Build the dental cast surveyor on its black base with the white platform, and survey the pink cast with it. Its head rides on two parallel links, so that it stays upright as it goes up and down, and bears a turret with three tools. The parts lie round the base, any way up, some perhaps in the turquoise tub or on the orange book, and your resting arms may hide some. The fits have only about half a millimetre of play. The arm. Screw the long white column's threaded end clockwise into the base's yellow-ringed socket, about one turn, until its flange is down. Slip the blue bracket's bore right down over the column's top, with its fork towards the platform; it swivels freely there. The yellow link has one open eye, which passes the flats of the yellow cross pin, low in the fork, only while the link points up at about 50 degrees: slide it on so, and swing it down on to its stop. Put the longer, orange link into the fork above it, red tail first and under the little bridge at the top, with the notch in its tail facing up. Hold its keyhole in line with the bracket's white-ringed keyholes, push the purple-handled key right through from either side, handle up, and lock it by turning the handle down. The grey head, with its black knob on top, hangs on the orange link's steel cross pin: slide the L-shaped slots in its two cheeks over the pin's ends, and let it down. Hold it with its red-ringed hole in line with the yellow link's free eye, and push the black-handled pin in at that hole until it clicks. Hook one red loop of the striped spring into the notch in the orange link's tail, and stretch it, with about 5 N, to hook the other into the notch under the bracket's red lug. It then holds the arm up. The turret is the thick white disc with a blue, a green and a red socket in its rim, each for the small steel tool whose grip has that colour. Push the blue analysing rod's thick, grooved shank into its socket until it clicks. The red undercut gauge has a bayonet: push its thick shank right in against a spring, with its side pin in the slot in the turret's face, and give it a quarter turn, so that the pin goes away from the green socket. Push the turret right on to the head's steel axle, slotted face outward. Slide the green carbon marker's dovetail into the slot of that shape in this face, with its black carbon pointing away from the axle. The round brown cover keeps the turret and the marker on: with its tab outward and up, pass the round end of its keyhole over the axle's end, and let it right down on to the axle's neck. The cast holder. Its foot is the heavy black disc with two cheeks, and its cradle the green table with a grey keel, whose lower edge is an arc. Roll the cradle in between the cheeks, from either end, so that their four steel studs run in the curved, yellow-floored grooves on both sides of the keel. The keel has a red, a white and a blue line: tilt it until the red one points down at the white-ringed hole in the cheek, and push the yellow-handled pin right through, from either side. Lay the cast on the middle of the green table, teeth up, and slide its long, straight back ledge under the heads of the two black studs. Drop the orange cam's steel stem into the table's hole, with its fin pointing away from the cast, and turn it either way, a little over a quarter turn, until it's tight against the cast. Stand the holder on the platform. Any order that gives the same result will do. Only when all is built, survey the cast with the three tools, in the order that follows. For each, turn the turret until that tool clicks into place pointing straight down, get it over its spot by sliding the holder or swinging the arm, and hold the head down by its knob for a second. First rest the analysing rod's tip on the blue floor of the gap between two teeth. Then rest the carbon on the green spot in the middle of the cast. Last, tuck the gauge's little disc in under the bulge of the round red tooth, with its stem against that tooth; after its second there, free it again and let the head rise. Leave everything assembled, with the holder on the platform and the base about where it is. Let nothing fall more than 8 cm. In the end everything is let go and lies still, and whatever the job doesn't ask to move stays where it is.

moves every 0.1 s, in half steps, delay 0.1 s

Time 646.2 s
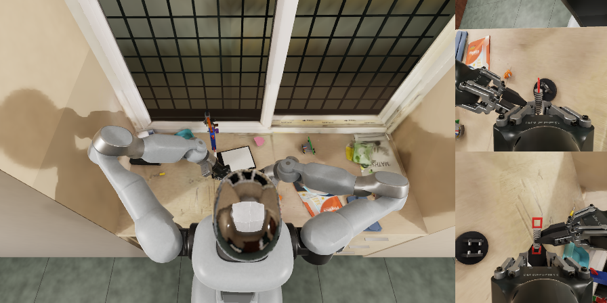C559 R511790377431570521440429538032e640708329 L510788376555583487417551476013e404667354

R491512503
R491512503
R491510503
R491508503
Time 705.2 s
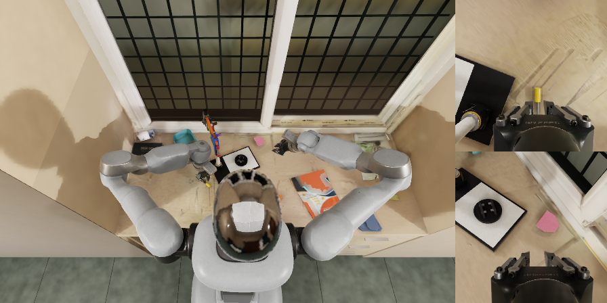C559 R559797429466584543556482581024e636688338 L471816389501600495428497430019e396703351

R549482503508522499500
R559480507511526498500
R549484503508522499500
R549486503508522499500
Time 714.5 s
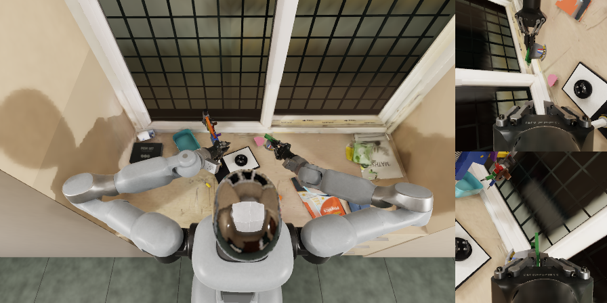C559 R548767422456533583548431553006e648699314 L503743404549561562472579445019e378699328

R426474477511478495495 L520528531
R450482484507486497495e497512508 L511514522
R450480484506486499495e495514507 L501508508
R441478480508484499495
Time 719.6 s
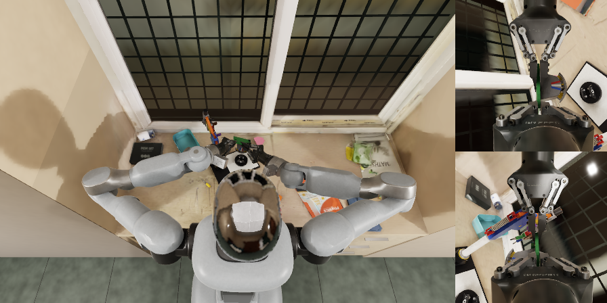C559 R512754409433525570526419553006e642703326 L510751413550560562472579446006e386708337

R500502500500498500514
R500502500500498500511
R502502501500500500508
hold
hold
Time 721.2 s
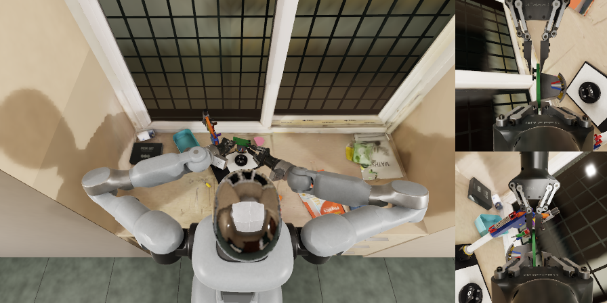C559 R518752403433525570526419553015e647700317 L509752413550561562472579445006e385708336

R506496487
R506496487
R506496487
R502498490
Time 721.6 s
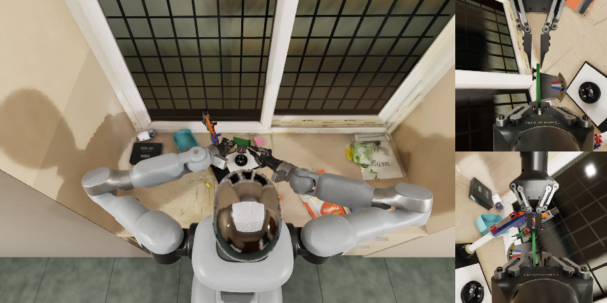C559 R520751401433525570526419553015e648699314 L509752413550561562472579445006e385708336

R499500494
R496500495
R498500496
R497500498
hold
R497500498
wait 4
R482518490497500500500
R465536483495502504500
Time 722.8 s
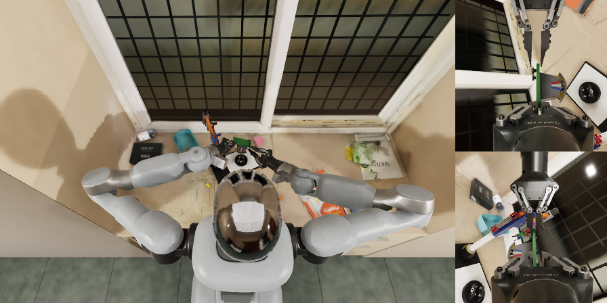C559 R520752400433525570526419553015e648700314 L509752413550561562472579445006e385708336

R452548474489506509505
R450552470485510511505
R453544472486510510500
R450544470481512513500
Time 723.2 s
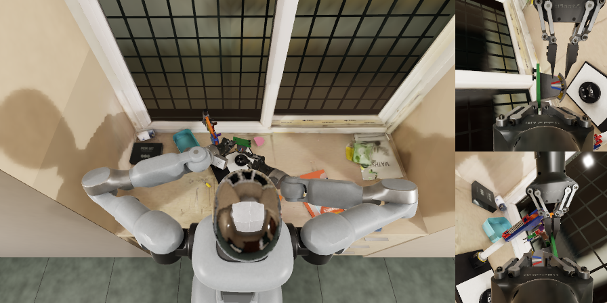C559 R511760397436526572533425557019e643706323 L509752413550561562472579445006e385708336

R447544471477514516500e460572536
R458532476483510510500e470556523
R462528478480512511505
R457536477474518513505
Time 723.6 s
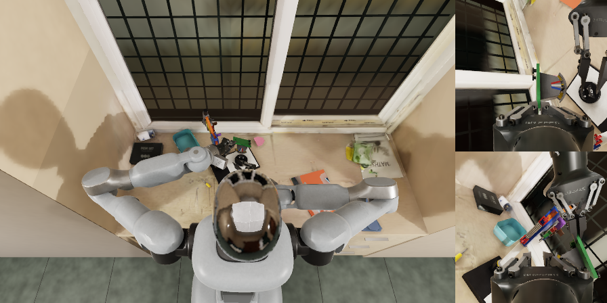C559 R503767392440532574545437563021e636718330 L509752413550561562472579445006e385708336

R446540469471518514506
R447540471469516513500
R451542476467516509500
R453542480467516509500e438546533
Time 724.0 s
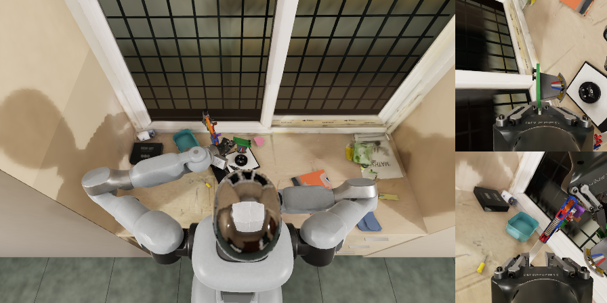C559 R493775387447544573558456569027e626731335 L509752413550561562472579445006e385708336

R453540480467514509500e440534536
R455542483468512504500
R458544487466512503500
R458548487464510502500e444518532
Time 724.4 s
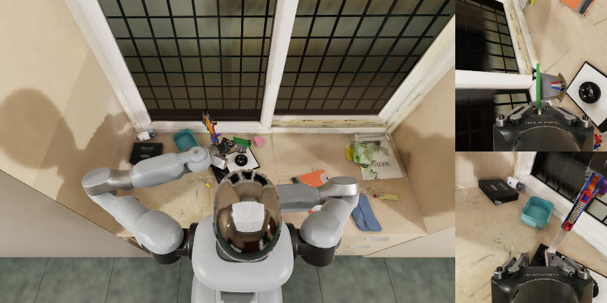C559 R484784383451559564566477571027e614739341 L509752413550561562472579445006e385708336

R461554490467508502500e450502536
R462556498471506499500
R476550500478504500500
R481548506487504501500
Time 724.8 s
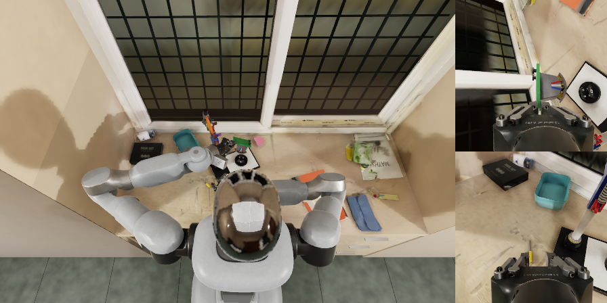C559 R476795380453572551570495572027e605741346 L509752413550561562472579445006e385708336

R487556505490502500500e479482527
R488556504491502499500e479474534
R495542511
R495536507
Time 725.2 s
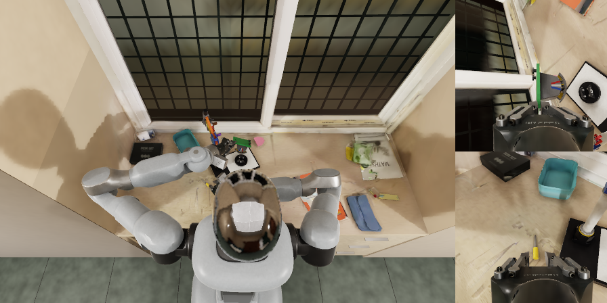C559 R473804381454576546571500571027e601740350 L509752413550561562472579445006e385708336

R497530505e490488515
R499526504e490482518
R498518506
R499516504
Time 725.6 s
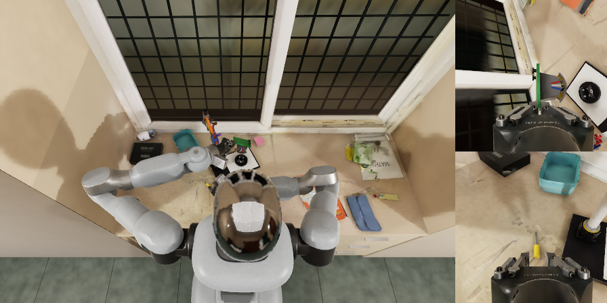C559 R472810382454576546571500571027e599738352 L509752413550561562472579445006e385708336

R499514504
R500516503e493490510
R499516502e492488511
R499512504
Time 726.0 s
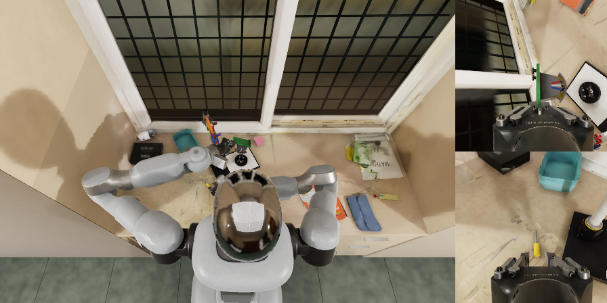C559 R472812382454576546571500570027e598738353 L509752413550561562472579445006e385708336

R500508503
hold
hold
hold
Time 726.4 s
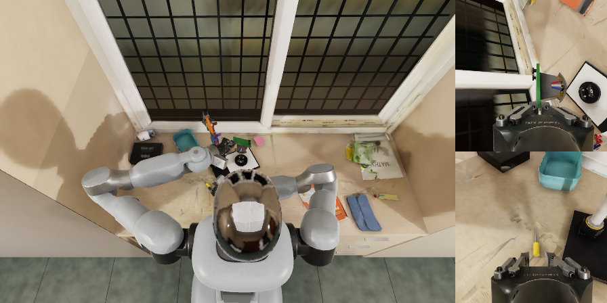C559 R472814383454576546571500571027e597737354 L509752413550561562472579445006e385708336

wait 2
R497506500
R495514504497498500500
R494518505
R497520508
R495518507
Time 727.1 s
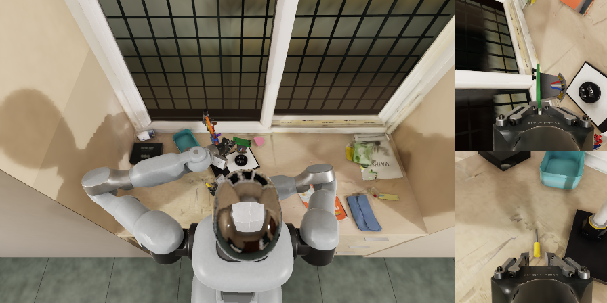C559 R471816383454576545570501571027e597738354 L509752413550561562472579445006e385708336

R497518505
R497514505
R499508502
R497508500
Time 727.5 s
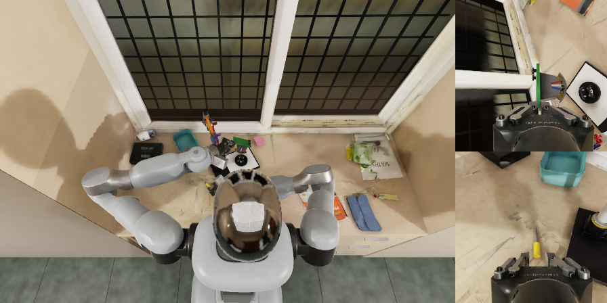C559 R470819385454576545570501571027e595739354 L509752413550561562472579445006e385708336

R498510503
R498514503
R498512503
R499506502
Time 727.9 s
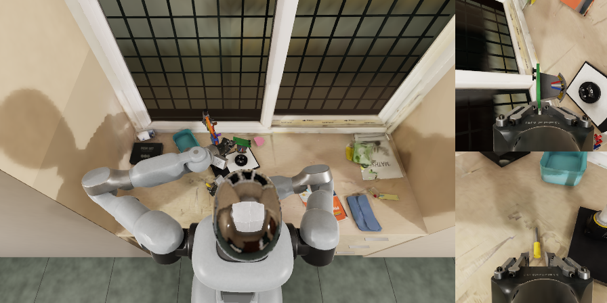C559 R469820385454576545570501571027e594739354 L509752413550561562472579445006e385708336

hold
hold
hold
R500500500502500501473
R500500500502500501473
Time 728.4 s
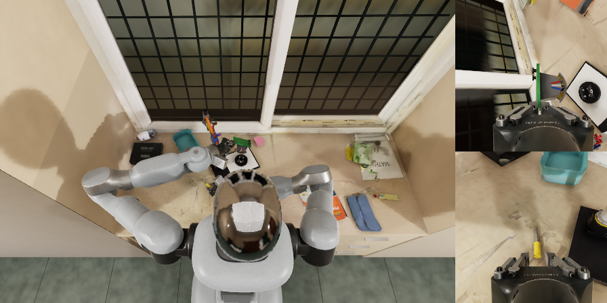C559 R469821385454576545570500571022e594739354 L509752413550561562472579445006e385708336

R501502498500500500483
R501502498498500499490
R501502498498500499490
R501502498500500500490
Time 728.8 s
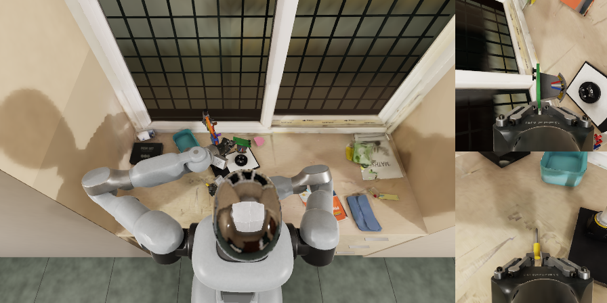C559 R469821385453576546570500571011e594740354 L509752413550561562472579445006e385708336

hold
R502502497
R504502498
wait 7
R500474500
R500446500
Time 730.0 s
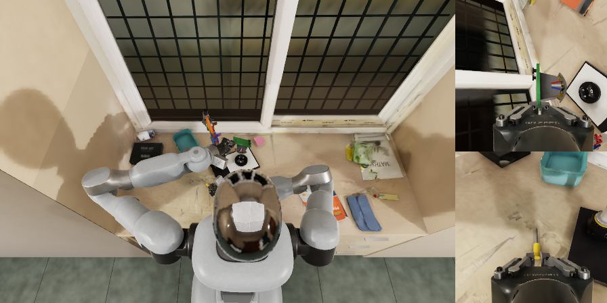C559 R469821385453576546570500571011e594740354 L509752413550561562472579445006e385708336

R504422508501506506490
R514420512500512510490
R514444508500512507490
R522454510499518512490
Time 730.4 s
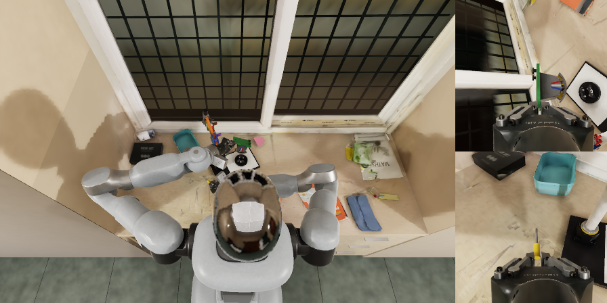C559 R472809386454575547574503567011e599737353 L509752413550561562472579445006e385708336

R535458512499526519490
R547466513498532520490
R546472510497532522490e547526447 L502500501
R546476510497530522490e543528445 L505522506505504506495e508520503
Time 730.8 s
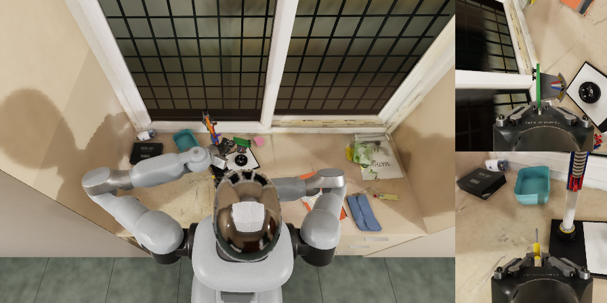C559 R479801389454570555584514552011e606738348 L509752413550561562472579445006e386709337

R548482512495532521490 L510542510512510511495e511528505
R547484513495532521490 L514552505514514515495
R545486512498532520490 L511544508520518521495
R549490514498532520490 L511536505520518524495
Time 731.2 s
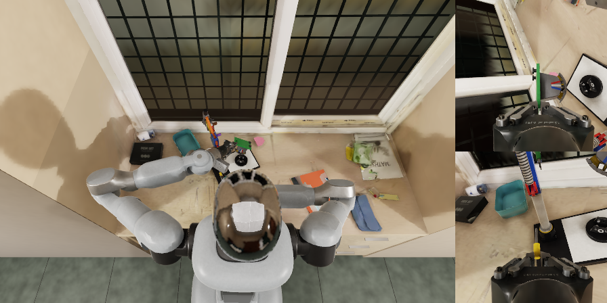C559 R490797392457565563590529531011e614743338 L511758415549559564461581456006e387712338

R546494510495530521490 L508532506520516524495
R549496514498532520490e523522446 L509530504521518527495e514514512
R547500513498532520490e517526444 L508530503521516527495e515520510
R548512512495532521490 L508530503519514525495
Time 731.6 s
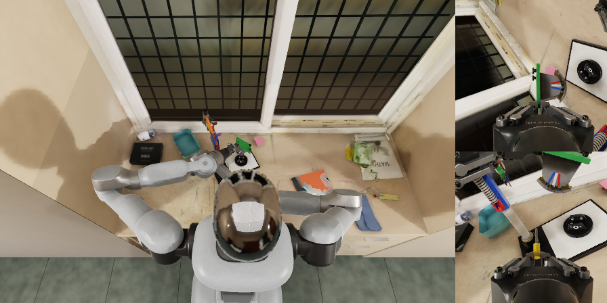C559 R500796395463560571590543510011e619746329 L513764416546557568441577475006e390712341

R550512516495532521490 L509530501521514527495
R545534517497528518490 L507528505519512528495
R542552517499526516490 L508528503519512528495e523520516
R528566512497514508490 L508528506522510528495e524530512
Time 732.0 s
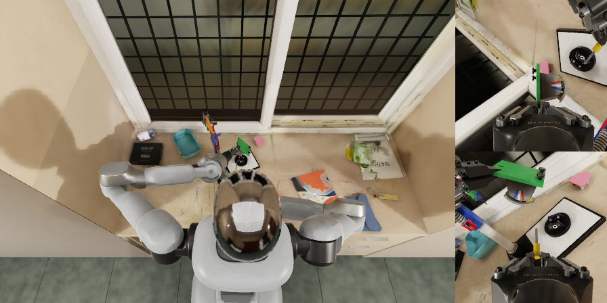C559 R509799398469557576583555493011e621749321 L515769417542555572428568490006e393713345

R513568509e490528466 L506536502519508528495
R504540508e488522475 L507536500519508528495
R502516501 L505536503521508529495e531530515
R497494505 L505546503517504524495e528544505
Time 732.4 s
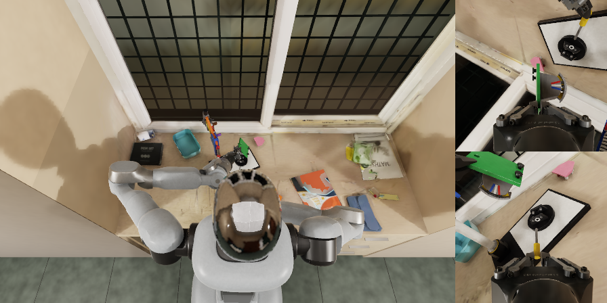C559 R513811399472558577581557487011e620754315 L516775418536550579414550508006e400718349

R497494505 L503552500512502518495
R495494504 L503544500510502514495
R495494504 L499528502506500509495
R495496504 L500524500e503534482
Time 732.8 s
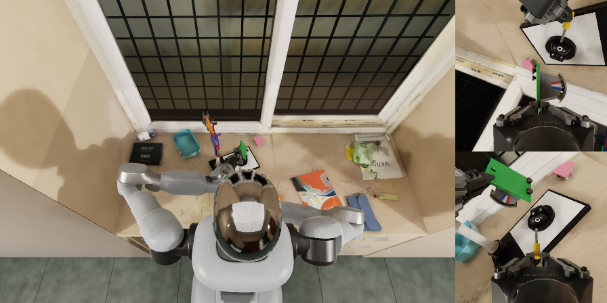C559 R513811399472557577581557487011e620754314 L517783418531547583408538513006e404724350

R498496503 L500522500e496538475
R498496503 L498526499
R498496503 L498516503
R498496503 L499512502
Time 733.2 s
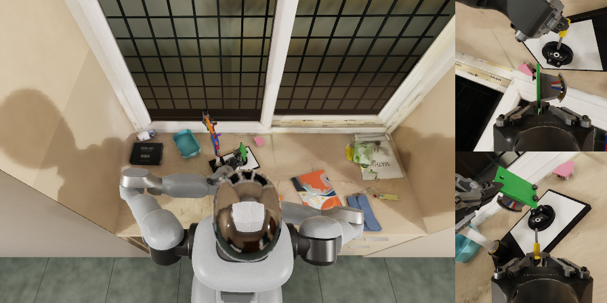C559 R513811399472557577581557487011e620754314 L517787419530547583408537513006e405729347

R498496503 L501512498e497522483
R498496503e496508492 L504514498e497526481
R498498503e496508492 L501516498
R498500499 L500508500
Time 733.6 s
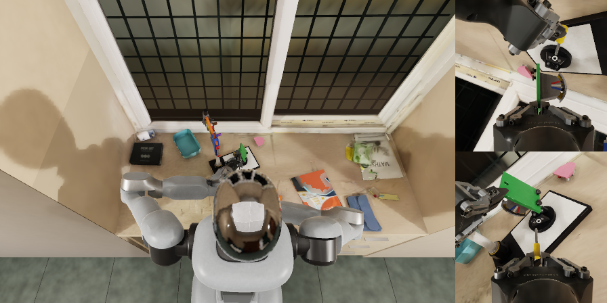C559 R513811399472557577581557487011e620754314 L517790418530547583408537513006e405732345

hold
hold
hold
hold
hold
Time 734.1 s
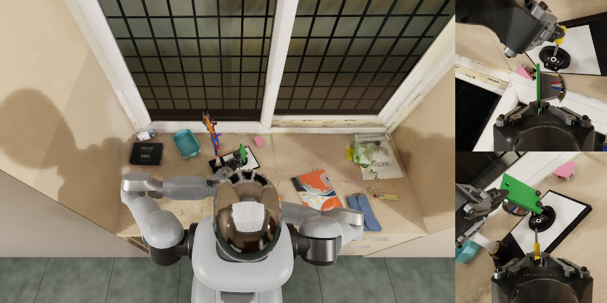C559 R513811399472557577581557487011e620754313 L517790418530547583408536513006e405733345

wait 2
L502504501
L500510503498502499495
L500510503
L495512504497500500495
L495514504e496512488
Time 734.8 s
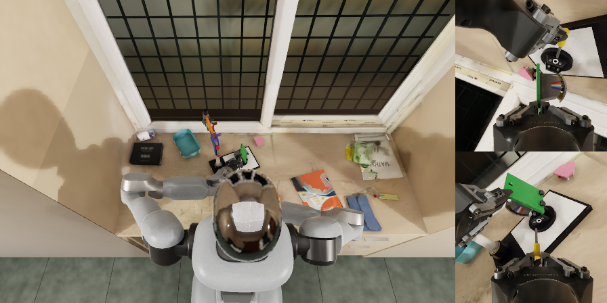C559 R513811399472557577581557487011e620754313 L518791419532547582408538514006e405733345

L498510503497500500495e498514486
L496506502
L496500502
L494502501
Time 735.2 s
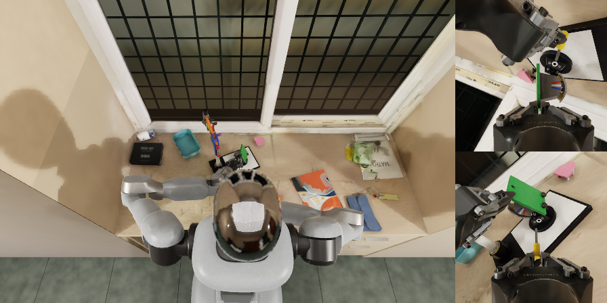C559 R513811399472557577581557487011e620754313 L518793419532548582408538514006e405735343

L494502501
L496502502
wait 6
L498504499
L498508499
L500510500500502500495
L500510500
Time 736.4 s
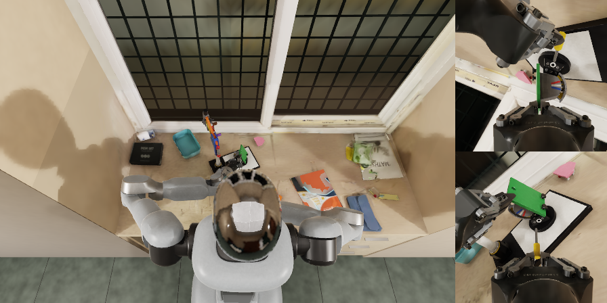C559 R513811399472557577581557487011e620754313 L518794419532548581408538514006e405735343

L498510499
L500512497
L500508497
L500508497499500494495e495514482
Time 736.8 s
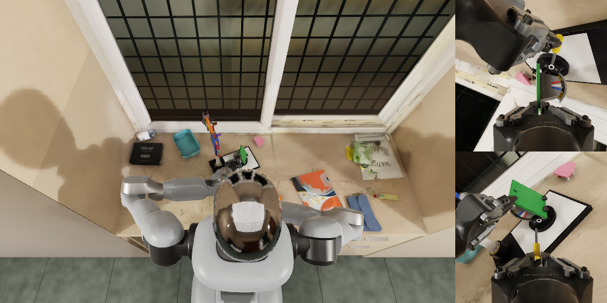C559 R513811399472557577581557487011e620754313 L517796419532548581408538514006e404736342

L498504499499500487495e487516474
L492504501497500483495
L491502503495498482495
L491502503497498483495
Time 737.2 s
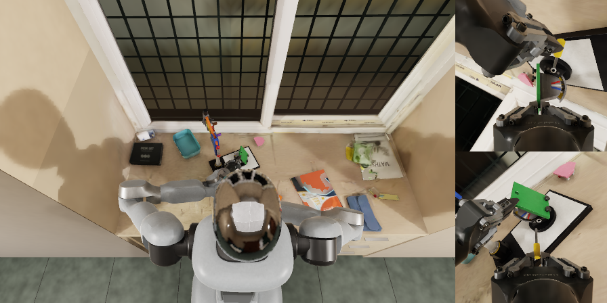C559 R513811399472557577581557487011e620754313 L517796419537547580412546514006e402738338

L493502503498500482495e484516467
L491502503497498481495e485518462
L492504501495498482495
L493502503497498483495
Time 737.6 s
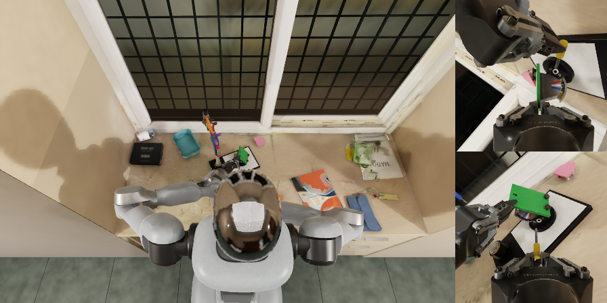C559 R513811399472557577581557487011e620754313 L516797419543543579419558512006e399740332

L493502503500500490495
L496502502e496508488
Le500508490
hold
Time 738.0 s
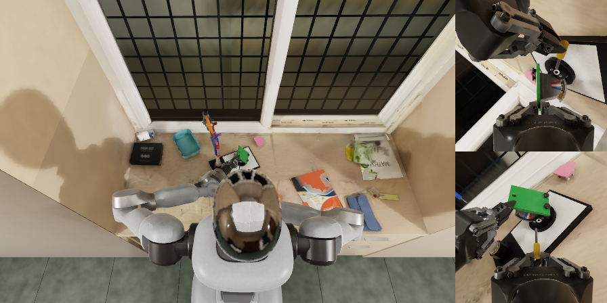C559 R513811399472557577581557487011e620754313 L515797419546541579423563512006e397741329

hold
hold
L496502502497500491495
L493504503495500479495
L486504502495500472495
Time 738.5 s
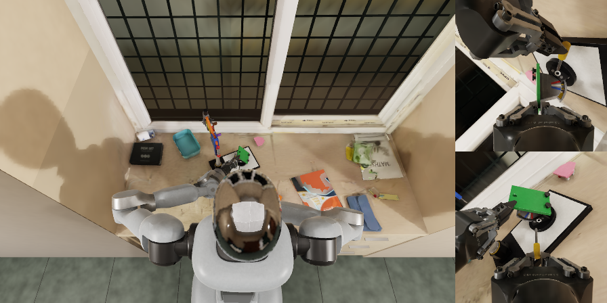C559 R513811399472557577581557487011e620754313 L515797419548540578427567511006e397742327

L486506502495500469495e488518458
L485506504495498469495e494522457
L488506504495498469495
L491504503497500483495
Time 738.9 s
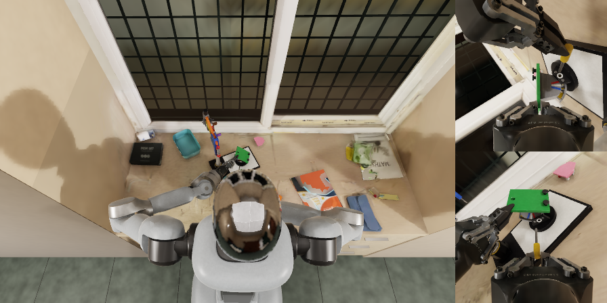C559 R513811399472557577581557487011e620754313 L513797420555532577441580509006e395744321

L493504503
hold
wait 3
L496502502499498494495
L496504502498498489495
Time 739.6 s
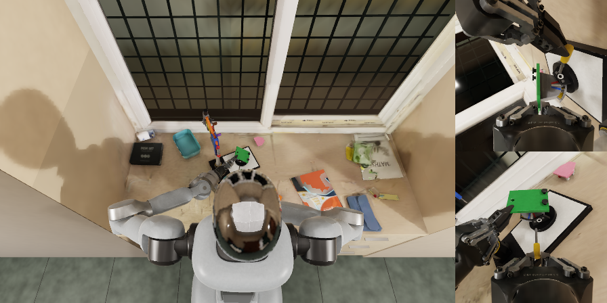C559 R513811399472557577581557487011e620754313 L512798420558529576448585507006e395745319

L496504499498498486495
L497506500496498485495
L498506499496500485495
L500506500496500485495
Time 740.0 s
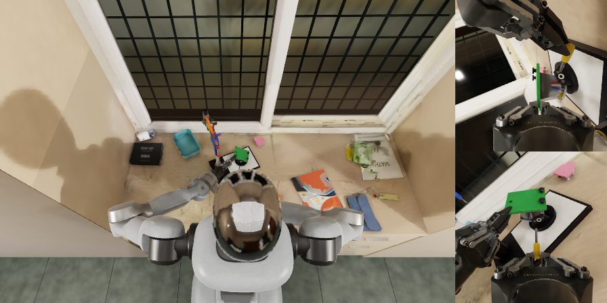C559 R513811399472557577581557487011e620754313 L510798421559524577457590505006e395747317

L498506499497500483495
L501506498499500484495
L501506498498500486495
L501506498496500485495
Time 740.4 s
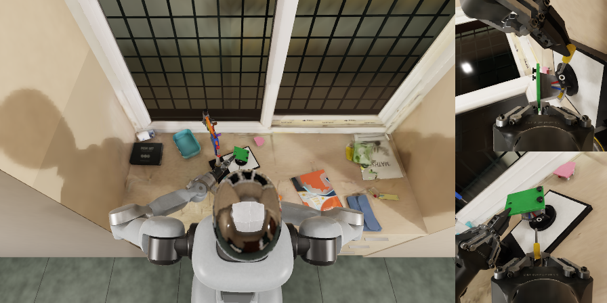C559 R513811399472557577581557487011e620754313 L509799421562518577467594504006e396748315

L503506495497502491495e508514486
L506506495e505510489
L506506495
L507506493
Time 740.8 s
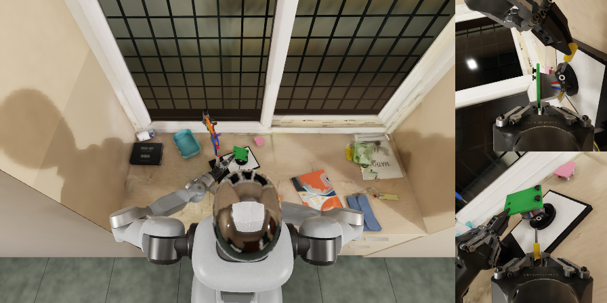C559 R513811399472557577581557487011e620754313 L509799422563516576472596503006e397750313

L507506493
L507506493
L507506493
L507506493
L506506495
L505504493
L503504495
L503504495
L503504495
L503504495
L503504495
L503504495
L501504496
L501504496
L502504497
L501504498
L500504497
L500504497
L500504497
L500504497
L500504497
L500504497
L501504498
L504502498500500507495
L506500499502500514495
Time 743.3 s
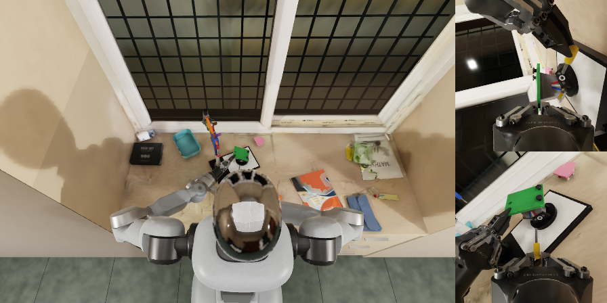C559 R513811399472557577581557487011e620754313 L510799421563516576472596503006e397750313

L506498499502498518495
L504498501502498518495
L502496501502498518495
L500496503503498517495
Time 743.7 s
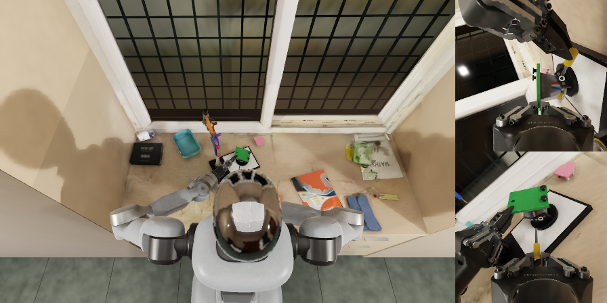C559 R513811399472557577581557487011e620754313 L512799421560522577460592504006e396749315

L500496503505498518495
L500496503503498519495
L499496504501498516495
L499496504501498513495e503504500
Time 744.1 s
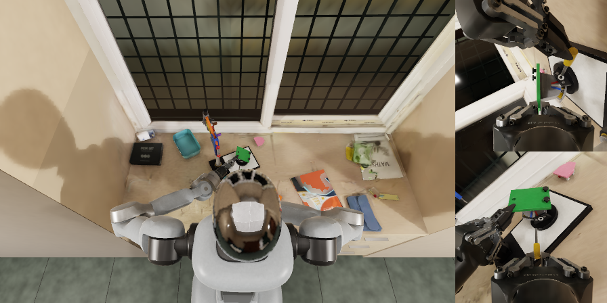C559 R513811399472557577581557487011e620754313 L513798420557528577449586506006e396748317

L495500504500498500495e504510488
L491502506498498486495
L490504508497500483495
L490504508499498484495
